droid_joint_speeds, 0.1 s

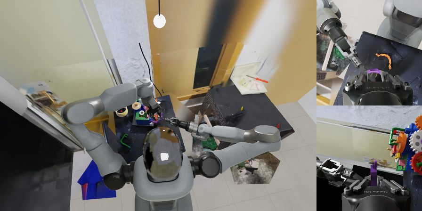R joints -140 -18 64 128 143 0 -34, 369 -34 238, 41 91 0, 18 -8 -98, 16. L joints 102 69 -77 -102 -58 -11 65, 350 -6 271, -13 -24 -96, -48 87 -15, 33. Camera -173 16 1247, 54 -3 -84, -8 -100 -2

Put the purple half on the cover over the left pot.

[0.00, 0.00, 0.00, 0.00, 0.00, 0.00, 0.00, 1.00, 0.04, 0.03, 0.01, -0.02, 0.03, 0.02, -0.07, 0.67]
